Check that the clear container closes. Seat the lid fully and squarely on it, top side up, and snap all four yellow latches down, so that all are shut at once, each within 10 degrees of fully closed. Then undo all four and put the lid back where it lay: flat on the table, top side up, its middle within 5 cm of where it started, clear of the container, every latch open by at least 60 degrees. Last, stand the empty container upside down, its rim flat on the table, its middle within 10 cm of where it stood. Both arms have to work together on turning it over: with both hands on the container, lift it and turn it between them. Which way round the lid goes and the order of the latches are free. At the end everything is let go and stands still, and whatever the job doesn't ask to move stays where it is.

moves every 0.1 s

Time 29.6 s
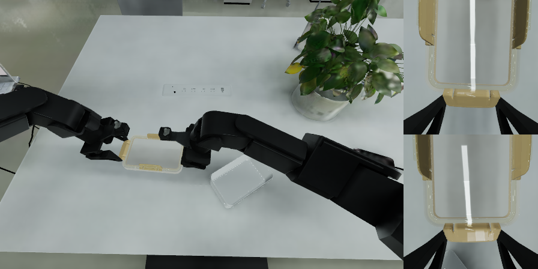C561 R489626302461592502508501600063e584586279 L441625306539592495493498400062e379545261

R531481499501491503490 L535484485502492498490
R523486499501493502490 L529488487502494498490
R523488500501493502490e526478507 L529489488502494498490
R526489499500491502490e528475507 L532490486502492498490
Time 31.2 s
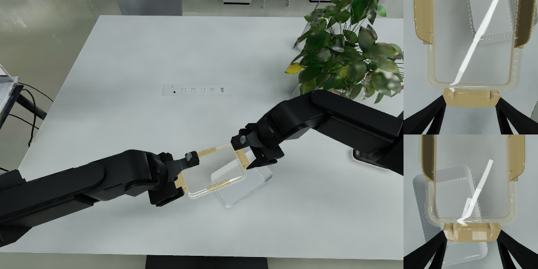C561 R531621299461591485464500593063e617563277 L487624281536592513537499407062e393574256

R524498499500494500490 L531492491503494497490
R525498500500494500490 L533491492503495497490
R522497500500493501490 L530492491503494498490
R525499499500494499490 L532492491502495496490
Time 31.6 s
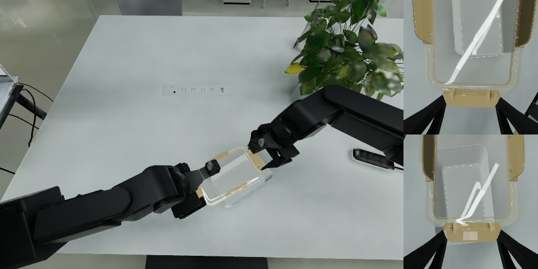C561 R540621298463591481455500589063e620560275 L498624276534592518546500411062e404586254

R514498500 L519491496502497497490
R510498500500498500490 L515493497502498498490
R510499500500497501490 L515495497502497499490
R512500499500497501490 L518495497502497498490
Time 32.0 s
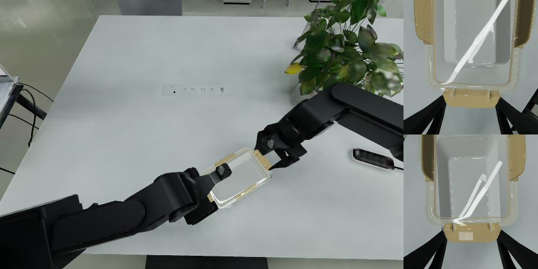C561 R544621298464591480451499587063e622559274 L502624275534592520550501413062e410591253

R510501498499498501490 L515496497501498498490
R507500497499498501490e505491501 L511497498e509503507
R504499498e504488504 L507497501e505499510
R504498500 L507497504502500498490
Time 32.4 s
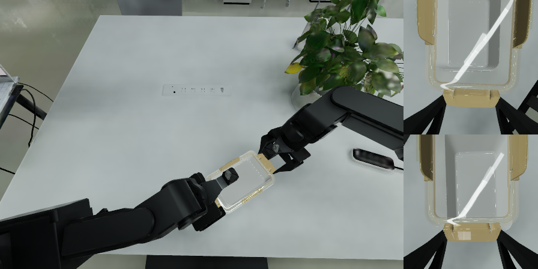C561 R547624296464591478449501586063e623558273 L506625272534592519552499415062e414593253

R504497503 L507498505503499499490
R504499501501498500490 L508500503
R504499501 L509500502502499499490
R502498501e502490505 L506499503e504499507
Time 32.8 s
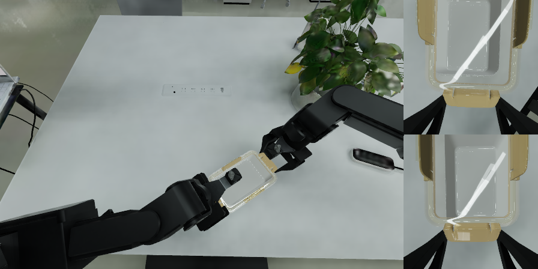C561 R549625297466591479448500585063e624558273 L508625272534592521553500415062e416594253

R501497499e502490505 L504497503e502498508
R501496501 L503495506
R500494503 L502494507
R500494502 L501494507
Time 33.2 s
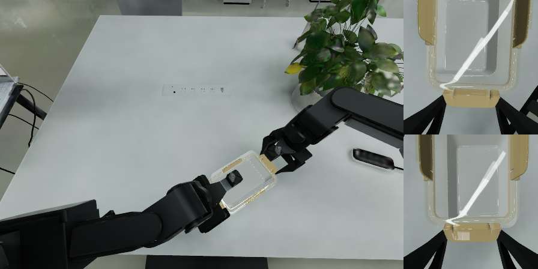C561 R549626297466591478448501585063e624556273 L509626271534592521554500416062e416594253

R500495502 L502495505
R500496501 L501496504
R499497499 L501498501
R499498499 L501498501
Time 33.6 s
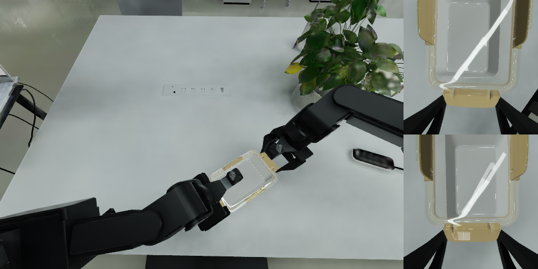C561 R550625298465591479448500585063e624556274 L509626272534591522553501415062e416594254

R499498499 L501498501
hold
hold
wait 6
R498501499505498500490 L500505500506499499490
